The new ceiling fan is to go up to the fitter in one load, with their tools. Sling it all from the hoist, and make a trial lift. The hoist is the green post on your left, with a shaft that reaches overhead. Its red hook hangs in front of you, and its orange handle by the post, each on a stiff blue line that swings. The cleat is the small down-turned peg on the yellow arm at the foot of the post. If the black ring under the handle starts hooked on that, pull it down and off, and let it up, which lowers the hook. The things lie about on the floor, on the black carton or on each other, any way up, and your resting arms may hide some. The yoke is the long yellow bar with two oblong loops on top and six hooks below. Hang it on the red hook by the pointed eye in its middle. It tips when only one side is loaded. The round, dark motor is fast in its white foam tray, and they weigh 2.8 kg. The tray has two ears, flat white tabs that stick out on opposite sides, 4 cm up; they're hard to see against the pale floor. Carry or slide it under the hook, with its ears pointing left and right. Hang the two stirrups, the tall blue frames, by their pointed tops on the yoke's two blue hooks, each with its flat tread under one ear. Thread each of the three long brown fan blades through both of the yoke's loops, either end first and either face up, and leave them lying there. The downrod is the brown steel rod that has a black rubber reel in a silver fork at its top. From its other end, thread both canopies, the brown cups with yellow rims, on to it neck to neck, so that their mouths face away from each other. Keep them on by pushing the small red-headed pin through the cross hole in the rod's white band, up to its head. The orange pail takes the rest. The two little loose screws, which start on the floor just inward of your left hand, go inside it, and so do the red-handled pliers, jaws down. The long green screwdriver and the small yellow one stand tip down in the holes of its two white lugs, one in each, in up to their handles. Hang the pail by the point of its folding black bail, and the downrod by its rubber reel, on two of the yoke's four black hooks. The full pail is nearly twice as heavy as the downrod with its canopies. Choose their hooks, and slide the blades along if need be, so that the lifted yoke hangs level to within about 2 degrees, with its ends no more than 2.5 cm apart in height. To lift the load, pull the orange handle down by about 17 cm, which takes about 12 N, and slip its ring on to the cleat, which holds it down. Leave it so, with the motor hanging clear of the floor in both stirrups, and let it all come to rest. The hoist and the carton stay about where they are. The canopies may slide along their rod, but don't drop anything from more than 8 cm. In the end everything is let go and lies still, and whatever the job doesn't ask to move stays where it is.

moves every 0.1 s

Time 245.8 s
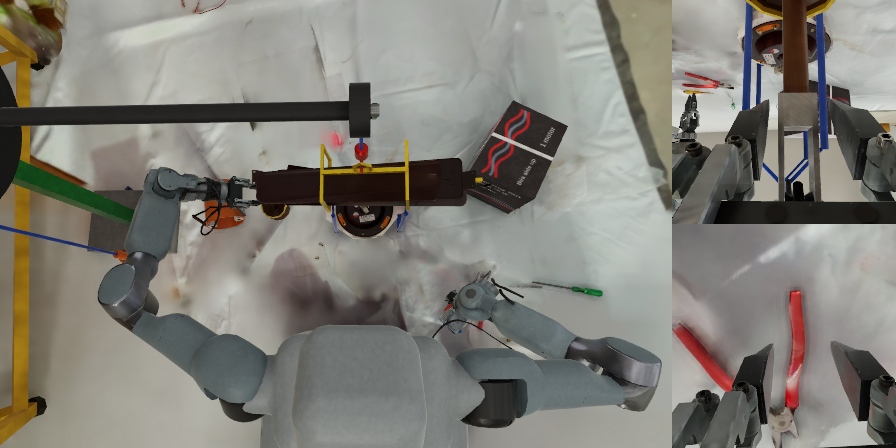C579 R573876259500600502424499565040e634745221 L431829339580560505495500600039e376742257

hold
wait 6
L493492498500500500507
L485484496500500500507
L479490494503497501507
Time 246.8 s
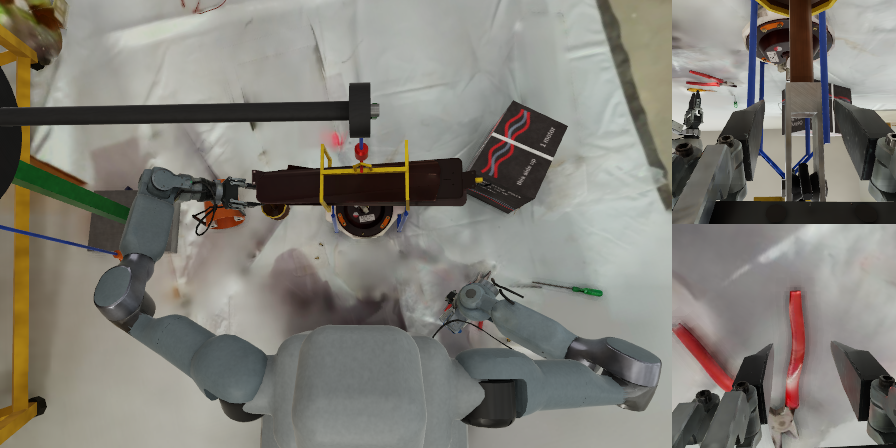C579 R573876259500600502424499565040e634745221 L429826338580560504495500600045e375740256

L479500491506494502500
L482516483508491502500
L484525480510489502500
L491522481506493502500
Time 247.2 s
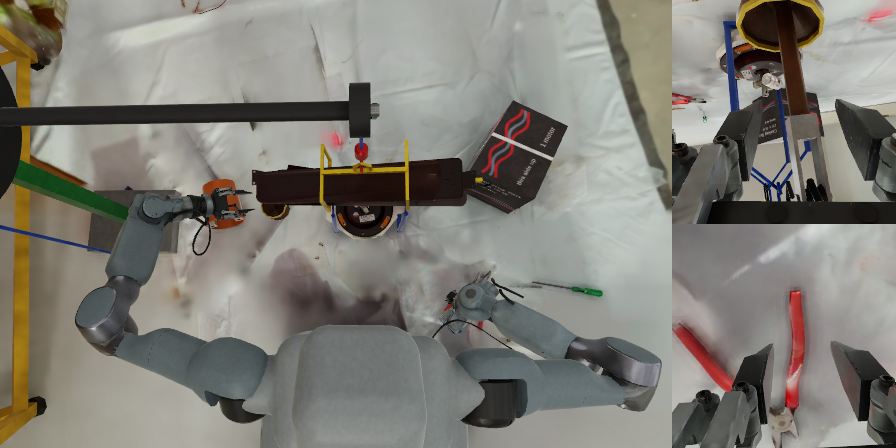C579 R573876259500600502424499565040e634745221 L420830336576560523481486597048e369736244

L491523481506493502500
L488524485510489503500
L489523480504492503500
L494520482504493504500
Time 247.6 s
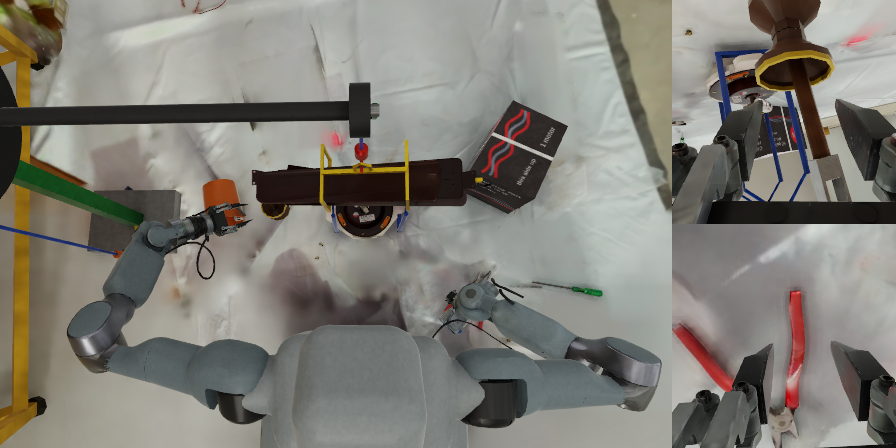C579 R573876259500600502424499565040e634745221 L414840330569560540469475592048e366733236

L490521490509490506500
L490527481508489508496
L493526483507489508500
L495523486507489509500
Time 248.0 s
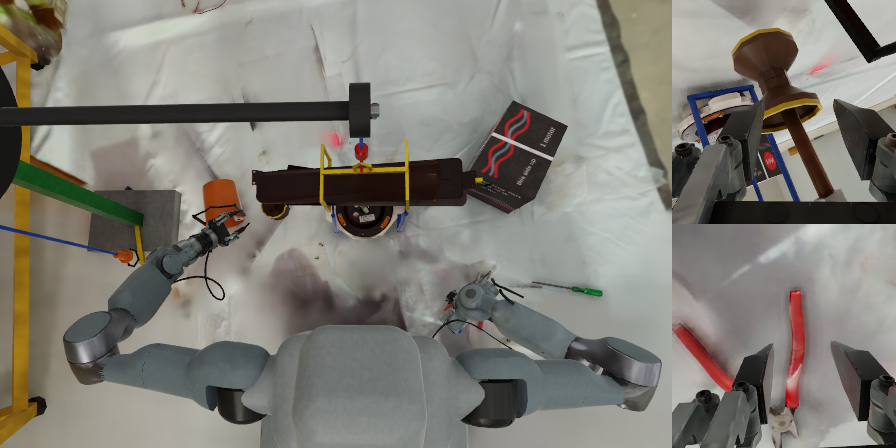C579 R573876259500600502424499565040e634745221 L409849327553561560458458580045e365731231

L495523487506488510500
L498521488505489511500
L499520490505489512500
L501517492506489511500
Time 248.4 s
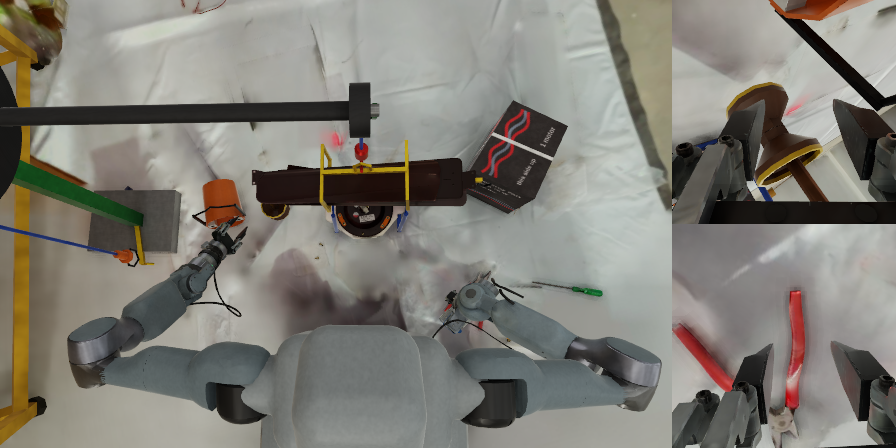C579 R573876259500600502424499565040e634745221 L405857325529561574453442567045e366733229

L502516491506490511500
L499514492506490512495
L498511492506490512495
L498509492506490512500
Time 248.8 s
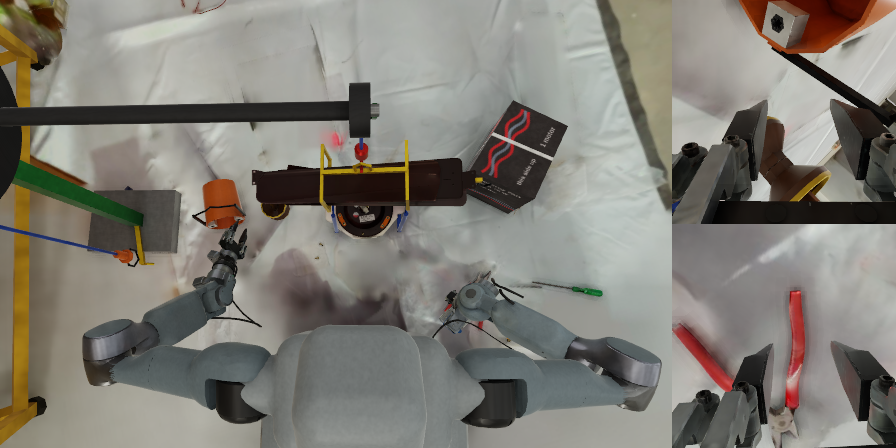C579 R573876259500600502424499565040e634745221 L403862324506556583456427552041e368741229

L496508492506490513500
L496505493507491513500e511522511
L495503493507491513500e512523515
L493501495507492514500
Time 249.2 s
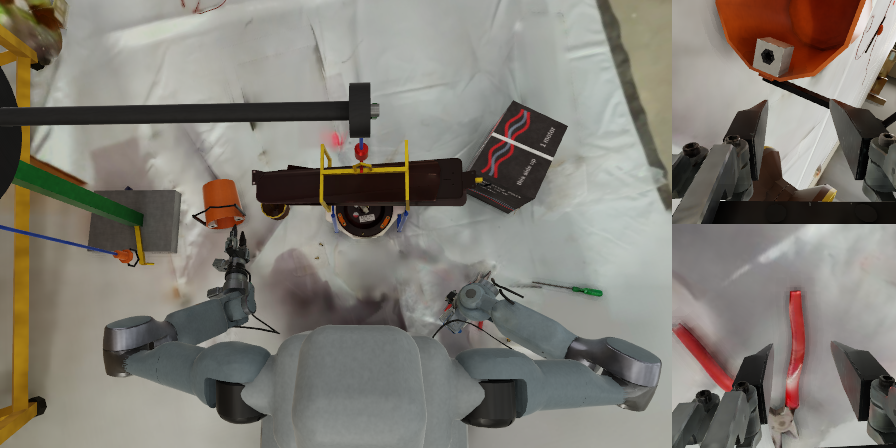C579 R573876259500600502424499565040e634745221 L400864322483545588465414538040e373751232

L493499496508492514500
L490499493508492514500
L489498493507491514500e518525509
L489497494507491513495e518523510
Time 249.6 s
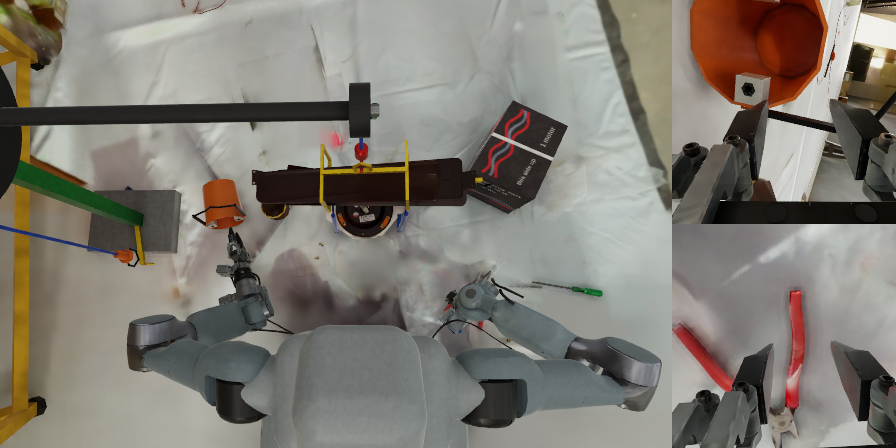C579 R573876259500600502424499565040e634745221 L396863320464529589479405523040e380762233

L495496498506495511495
L493498497505495510500
L490498495505494510500
L492498495505494509500
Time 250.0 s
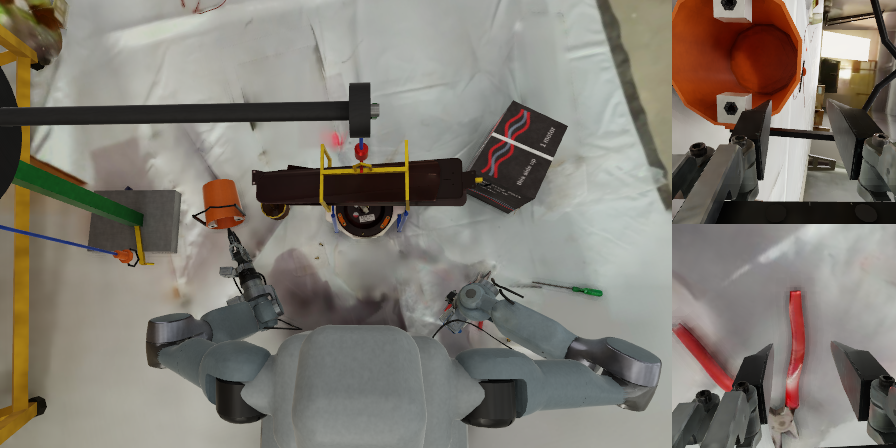C579 R573876259500600502424499565040e634745221 L394861320456517588490401514036e387769234

L491498495505494509500
L494499496503496506500
L497501498
L497500498
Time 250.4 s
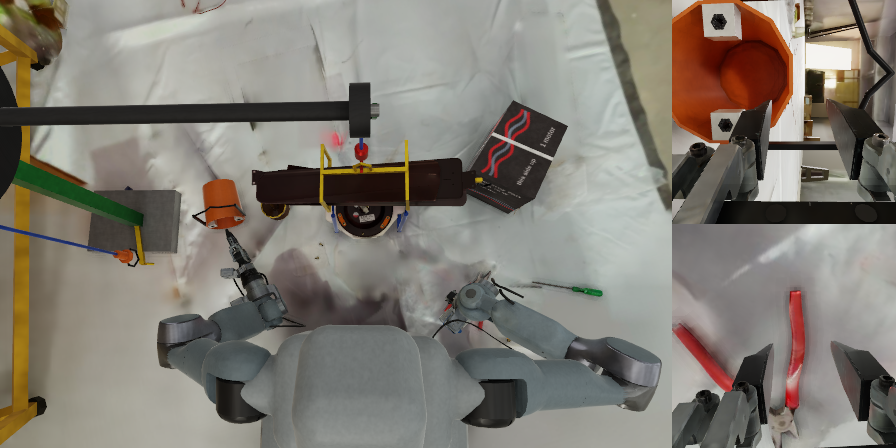C579 R573876259500600502424499565040e634745221 L392861319450509586498400509036e391774233

L499500499
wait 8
L493502511
L487503522
L489499520
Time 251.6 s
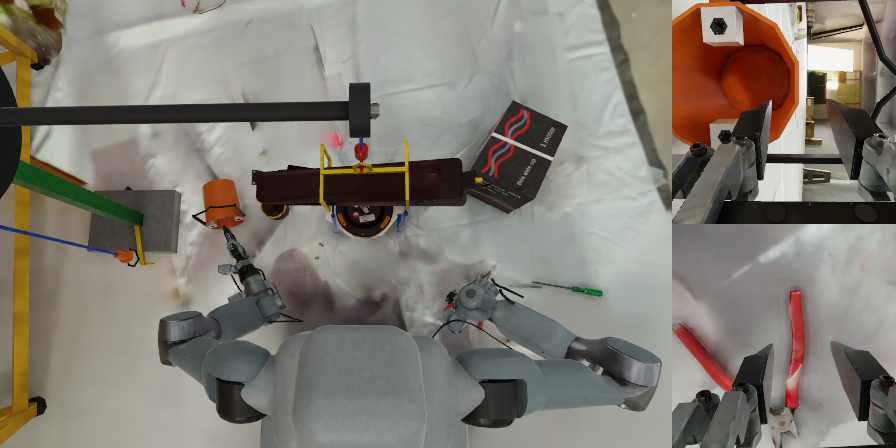C579 R573876259500600502424499565040e634745221 L389862323449509586498400510036e392774235

L491499517501501500500
L492503517
L491500519
L493500516
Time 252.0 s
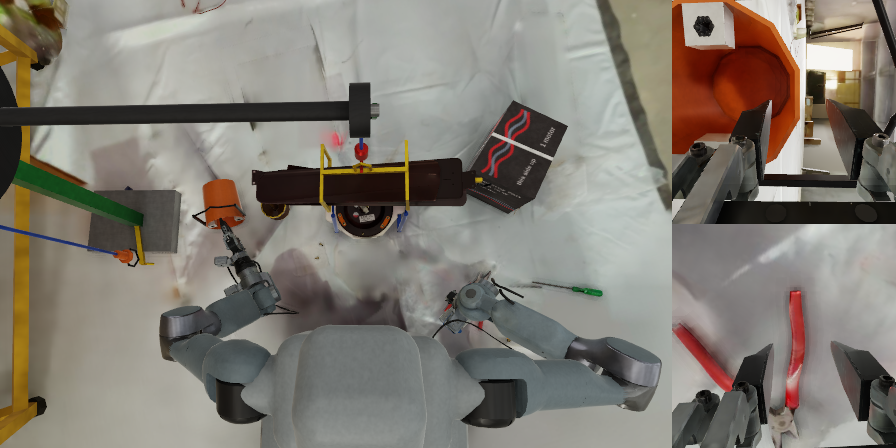C579 R573876259500600502424499565040e634745221 L386863329450510586497400509036e392774238

L494500512
L495500510
L498499508
L499499507
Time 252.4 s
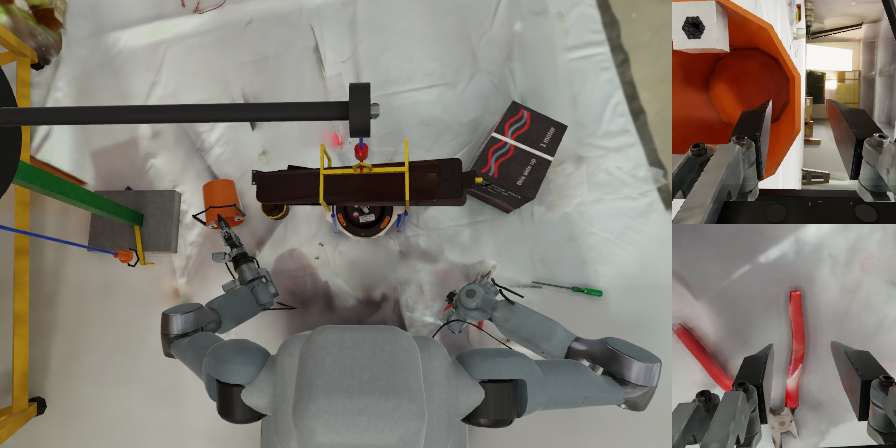C579 R573876259500600502424499565040e634745221 L384863332450509586497400509036e393774239

L498500508
L497500509
L496499509e500497510
L498499506500501500464e499497508
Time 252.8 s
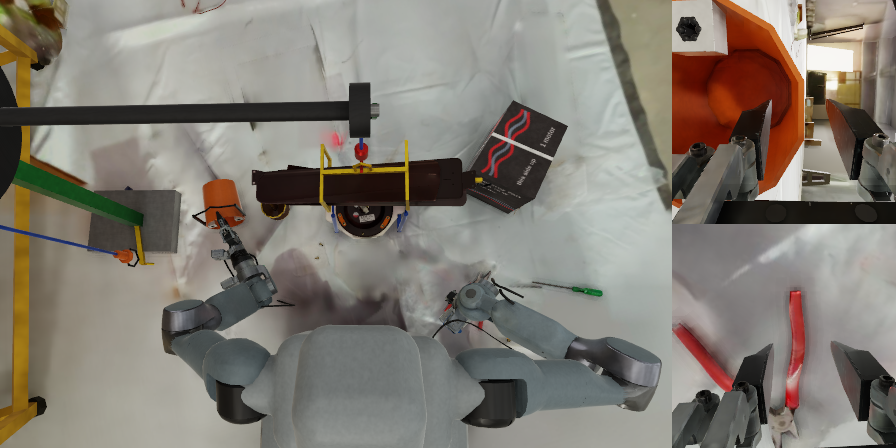C579 R573876259500600502424499565040e634745221 L383863334450510586497400510030e393774241

L501498504500502501464
L501499502500501500476
L499499501500500500495
L499499501
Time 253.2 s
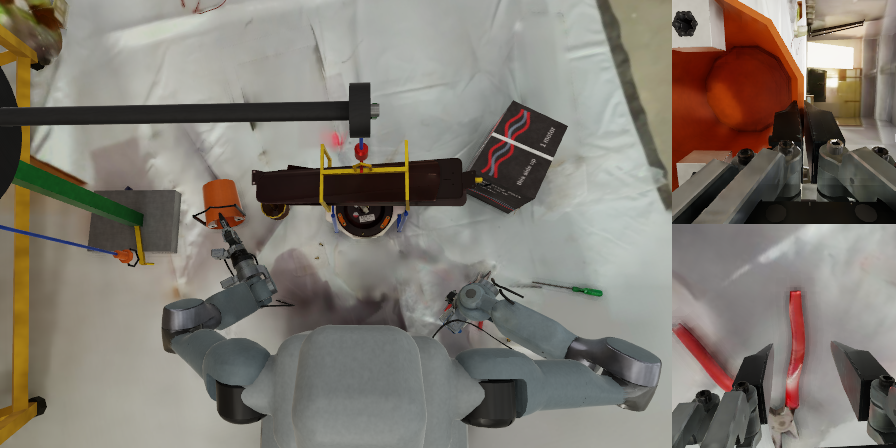C579 R573876259500600502424499565040e634745221 L383863335450510586498401510004e393773242

L499499502
L499499502
L499498501
L499498501
L499499502
L499499502
L499499502
L499498502
L499498502
L499499502
L499499502
L499498502
L499498502
L499499502
L499499502
L499487501
L500476500
L504475496502497495497
L510480491502494490497
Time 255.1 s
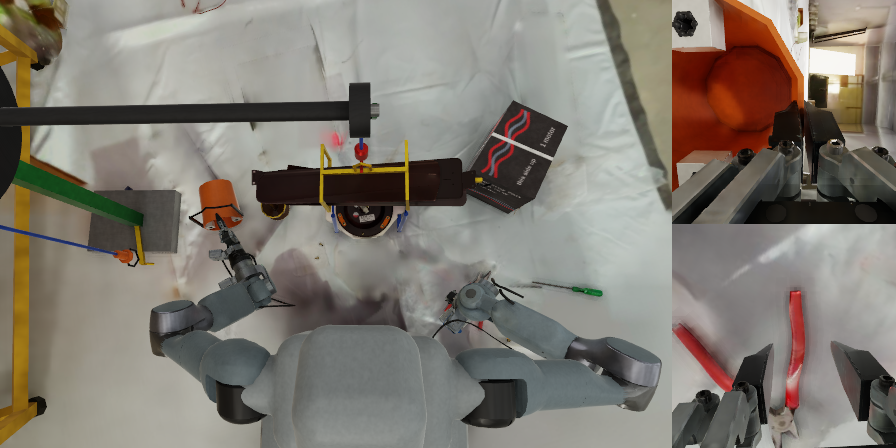C579 R573876259500600502424499565040e634745221 L383857332448512584493401510004e388769240

L516487484502493486497
L517491479502491484497
L517493478502491483497
L518492479502491483497e493496476
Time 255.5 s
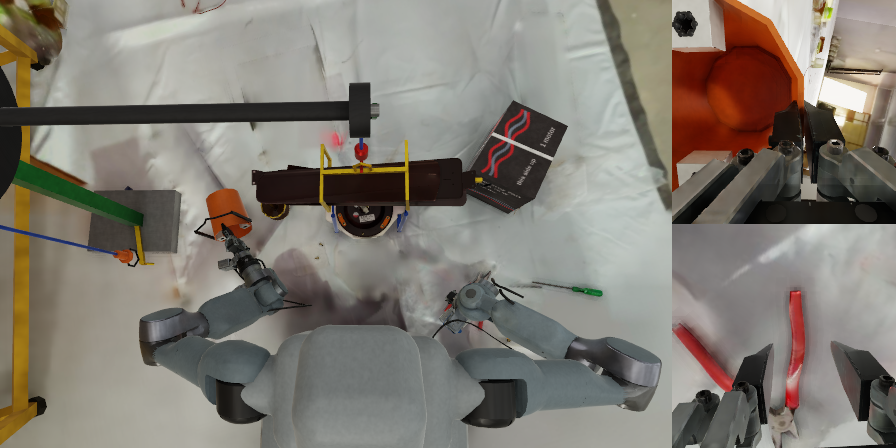C579 R573876259500600502424499565040e634745221 L389855323441525577470405508004e384766235

L516491479501490483497e494497473
L516492478501490483497
L516491479502490483497
L516491479502490484497
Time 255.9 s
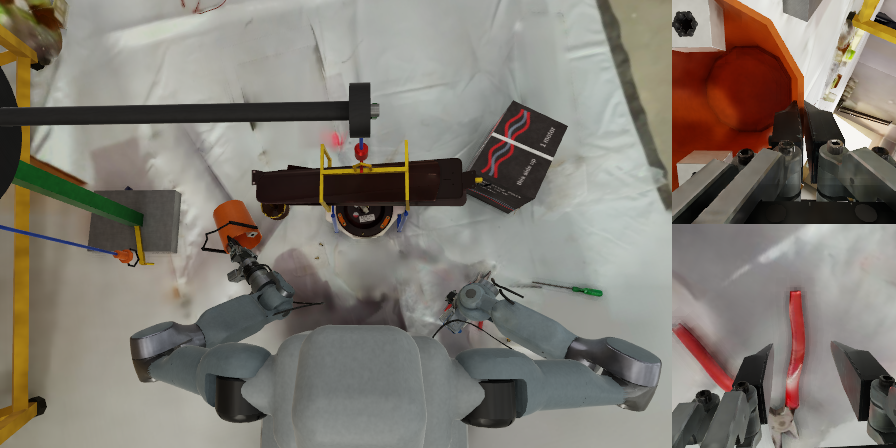C579 R573876259500600502424499565040e634745221 L395853313438540567447415502004e381764226

L516491479502490484497e498497476
L516491479502490484497e498497473
L515493478502490483497
L516491480502490483497
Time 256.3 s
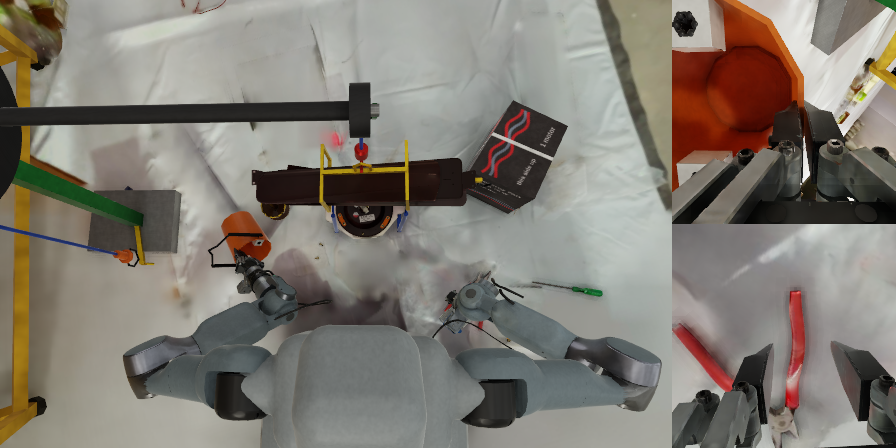C579 R573876259500600502424499565040e634745221 L401852303440555558428431492004e380763218

L515490480502490484497
L516491480503491484497e498493476
L516492479502491484497e499493473
L516493478501489484497
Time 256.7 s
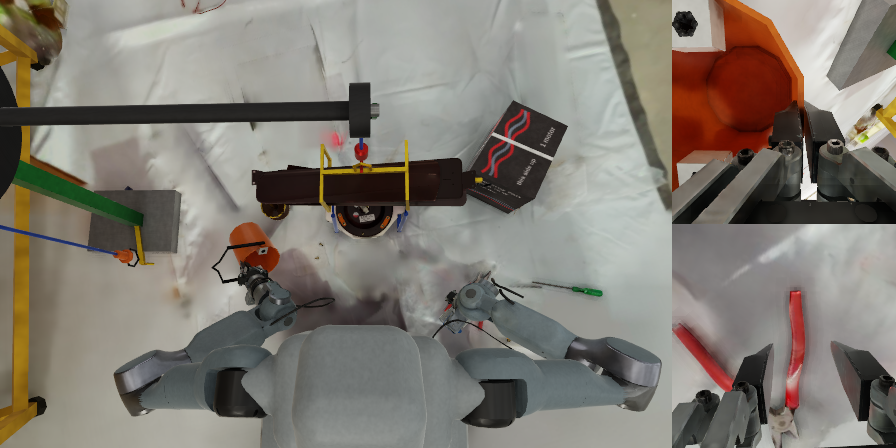C579 R573876259500600502424499565040e634745221 L406850294446567551417447482004e379759210

L518492482502489484497
L517491484502490485497
L519493484501490485497
L520493485501489485497e502495482
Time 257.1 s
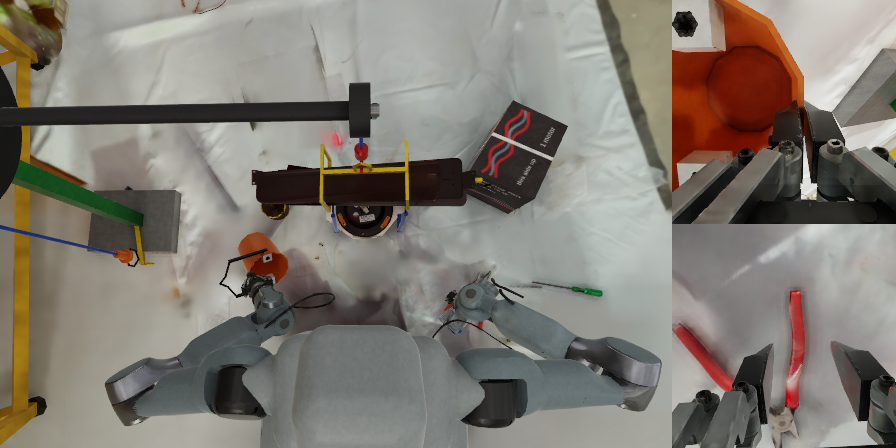C579 R573876259500600502424499565040e634745221 L413849285455579542411466468004e377755206

L522494488501489485497e505498480
L523495487501488485497
L524495490501488486497
L526496491501488486497
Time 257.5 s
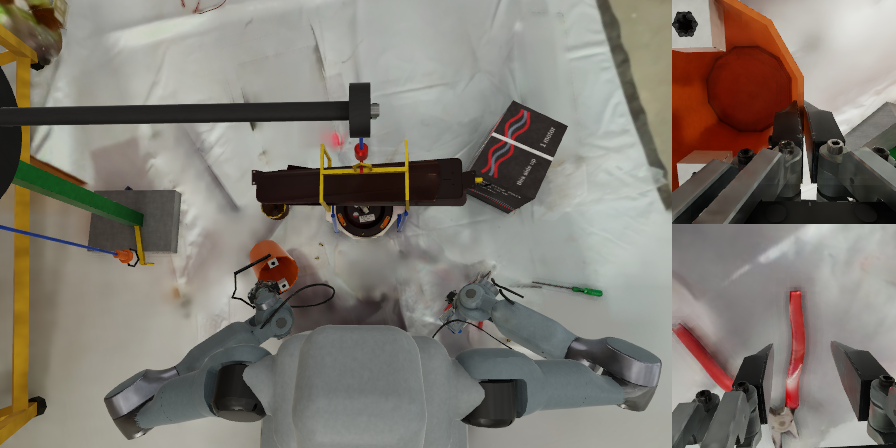C579 R573876259500600502424499565040e634745221 L421848278466587534413484453004e378755200

L528496493501488486497
L528497494500488486497
L530497498499487487497e516516489
L531498500499486488497e520521489
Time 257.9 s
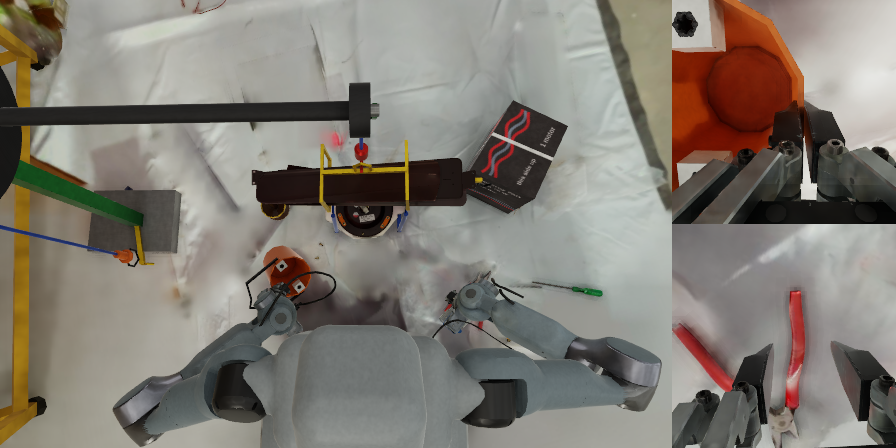C579 R573876259500600502424499565040e634745221 L434848273479595525424501435004e383760195

L534499502499486488497
L534499505499486488497
L536499508499486489497
L535500509498486490497
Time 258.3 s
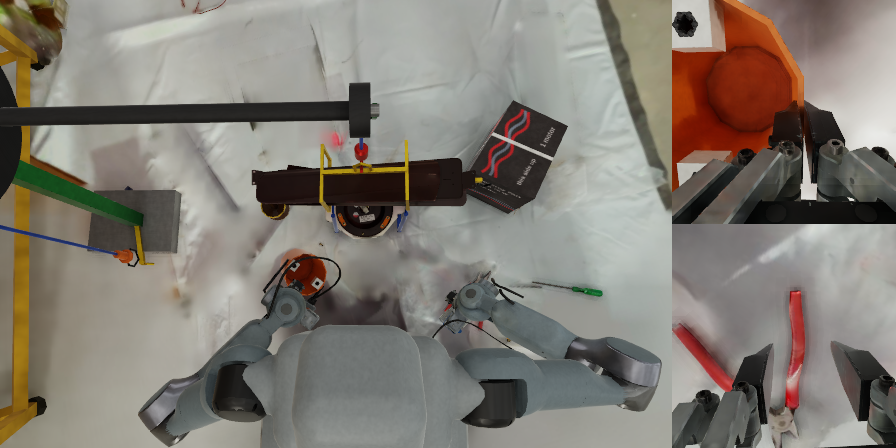C579 R573876259500600502424499565040e634745221 L446849272489598519437508423004e392769193

L524500509499491493497
L523501509498491493497e512516513
L530502509497487492497e516519516
L526500510499491494497
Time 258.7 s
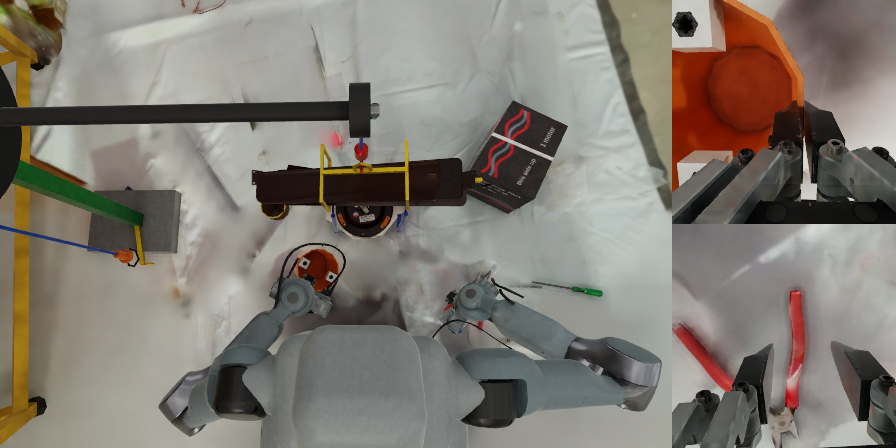C579 R573876259500600502424499565040e634745221 L458850273498599513452510413004e400777196

L526501508499491493497
L531502508497488491497
L526501508498491493497e499507523
L522500510499492495497
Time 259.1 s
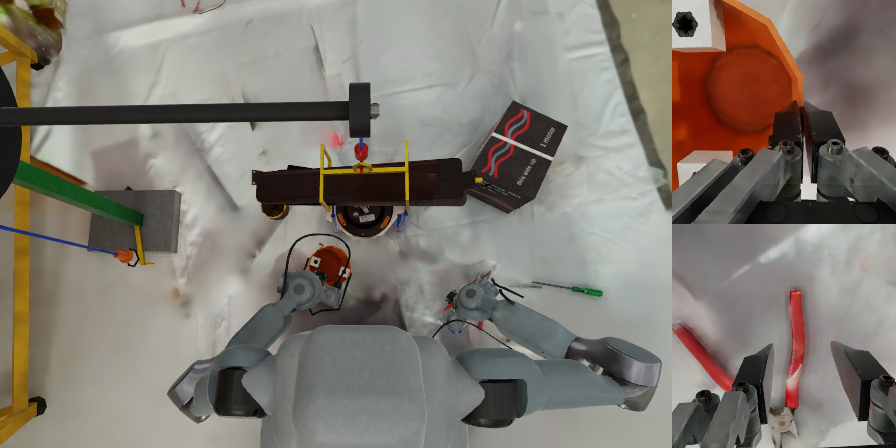C579 R573876259500600502424499565040e634745221 L470851275508599508468510406004e404782203

L530502508497489492497
L527501507498491493497
L524501508499490494497
L528502510498488492497
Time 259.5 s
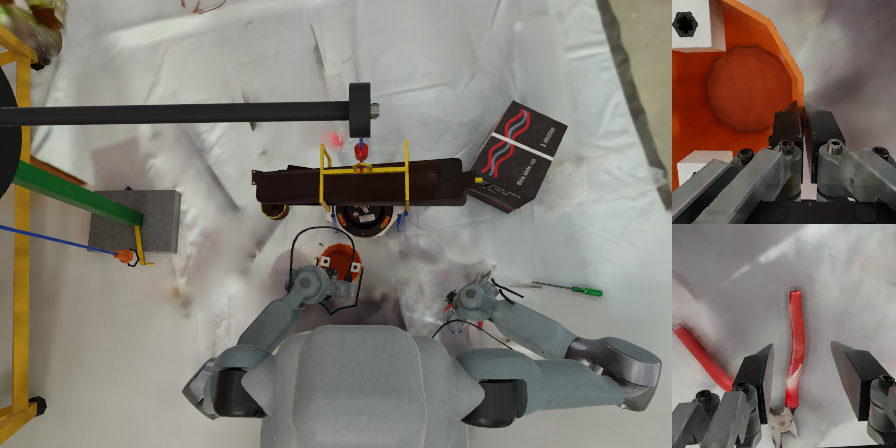C579 R573876259500600502424499565040e634745221 L479852276515599506481509402004e410785204

L525501508498491493497
L519503507498492495497
L518504507499493495497e524508493
L517504506499494495497e524507492
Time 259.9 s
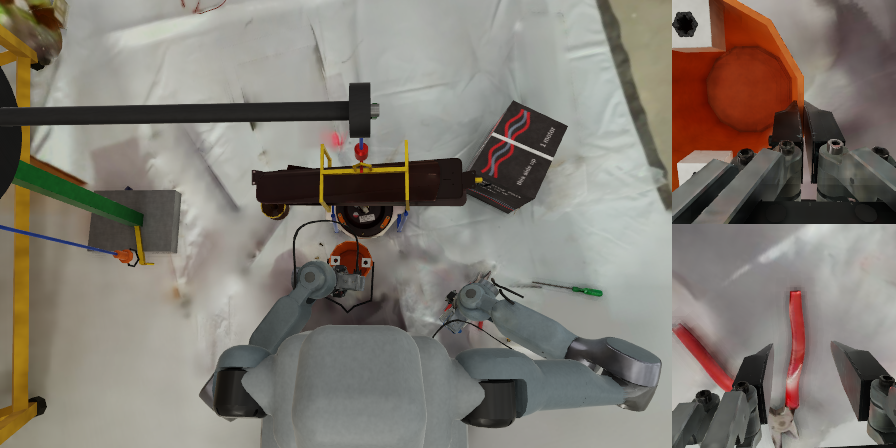C579 R573876259500600502424499565040e634745221 L490854277525597504494506400004e420789202

L511504503499495497497
L505506503500497499497
L503508502
L502508501
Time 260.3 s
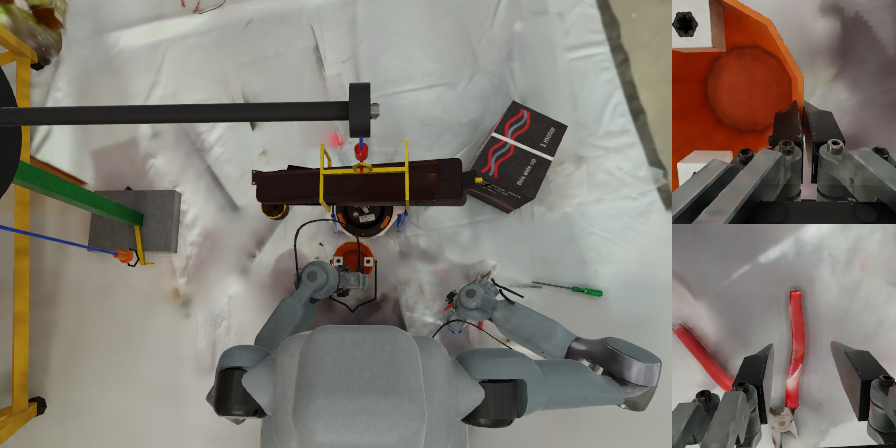C579 R573876259500600502424499565040e634745221 L492856278526596505498505400004e423790200

L502507501
L502506502
L502506501500499499497
L502505501
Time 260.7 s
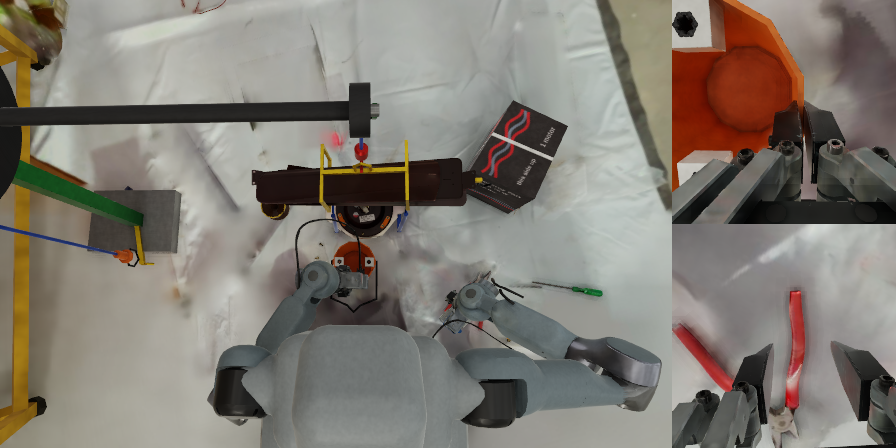C579 R573876259500600502424499565040e634745221 L493860278526596505499505400004e424790199

L500503501
L501500502
L501499503
L501499503
L500499502
L501498503
L501498503
L501498502
L501498502
L501498503
L501498503
L501498502
L501498502
L500502505
